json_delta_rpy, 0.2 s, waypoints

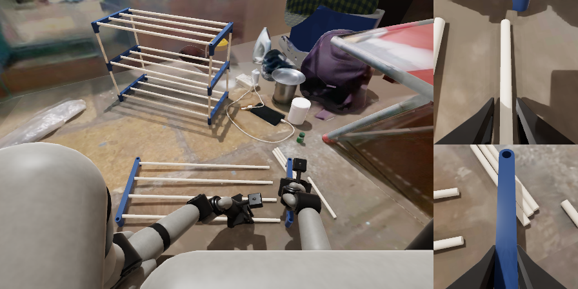R 526 -227 53, 72 -16 -67, -22 -97 0, 19. L 404 -66 17, -1 -70 -71, -100 1 0, 21. Base. Camera 65 60 747, 69 -1 -72, 0 -100 1

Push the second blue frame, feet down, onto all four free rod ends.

{"right": {"rotation": {"roll": 0.0, "pitch": 0.1, "yaw": 0.0}, "grip": 0.00}, "left": {"position": {"x": 0.1, "y": 0.0, "z": 0.1}, "grip": 0.00}, "base": {"forward": 0.0, "left": -0.1, "turn_left": 0.0}}
